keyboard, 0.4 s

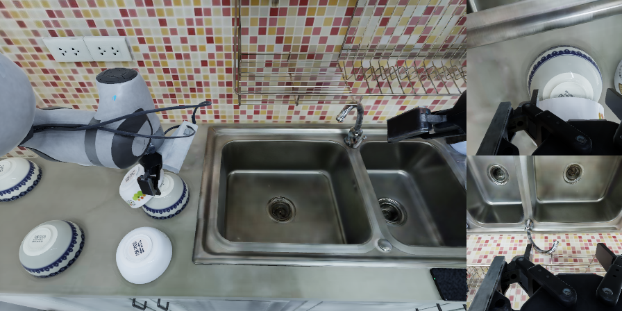R 291 303 269, 2 87 49, -100 0 4, 88. L -209 592 379, 0 100 0, -20 0 -98, 88. Camera 695, -2 79 62, 100 2 0

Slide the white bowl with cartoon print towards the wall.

L> a1 f8 w1
